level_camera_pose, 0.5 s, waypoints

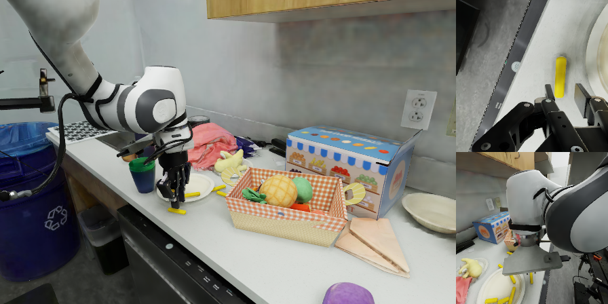R -145 392 619, 0 100 0, 33 0 94, 30. Camera 432, -1 38 92, 100 3 0
R464598405500600500533500594030

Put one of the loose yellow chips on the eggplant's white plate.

R464604405500600500534500594030
